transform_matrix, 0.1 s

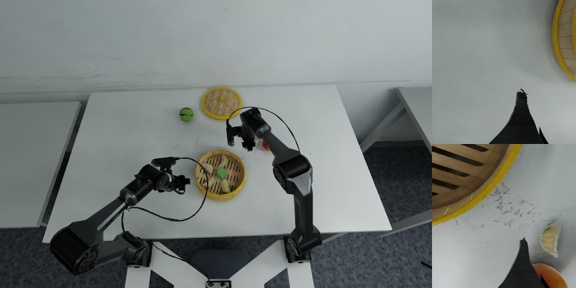R 427 -140 89, 14 -4 -99, 99 5 13, 53. L 213 153 132, 25 -16 -96, 0 -99 17, 53. Camera -130 -6 996, 52 0 -86, -2 -100 -2
right matrix: -0.043 0.990 0.136 0.427 0.998 0.049 -0.044 -0.140 -0.050 0.134 -0.990 0.089; gripper: 0.053
left matrix: 0.969 0.000 0.246 0.213 0.042 -0.986 -0.163 0.153 0.242 0.168 -0.955 0.132; gripper: 0.053

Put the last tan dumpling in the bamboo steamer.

right matrix: -0.128 0.980 0.155 0.441 0.988 0.139 -0.063 -0.162 -0.084 0.145 -0.986 0.084; gripper: 0.054
left matrix: 0.969 0.001 0.245 0.213 0.042 -0.986 -0.162 0.153 0.242 0.167 -0.956 0.132; gripper: 0.054
